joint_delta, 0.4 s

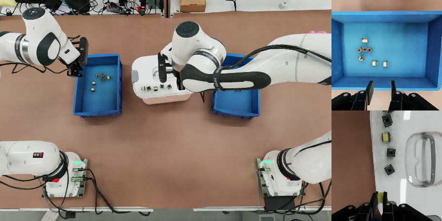R joints 27 12 29 -113 -6 124 -34, 342 -37 220, 0 1 -100, 100 7 0, 15. L joints 0 -16 -12 -146 -4 130 77, 418 439 212, -1 0 -100, -100 -6 1, 34. Camera -87 23 1040, 35 0 -94, 0 -100 -1

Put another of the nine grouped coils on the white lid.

R511575490542453515496485 L500500500500500500500499
